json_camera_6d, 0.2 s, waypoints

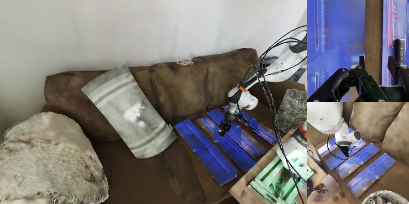R 480 230 1052, -44 90 4, -70 -31 -65, 42. Camera 883, 5 -80 -59
{"arm": {"position": [0.480, 0.230, 1.052], "rotation": [0.568, 0.314, -0.761, -0.697, -0.309, -0.647], "gripper": 0.042}}

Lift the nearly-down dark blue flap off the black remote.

{"arm": {"position": [0.436, 0.232, 1.041], "rotation": [0.557, 0.332, -0.762, -0.692, -0.321, -0.646], "gripper": 0.042}}
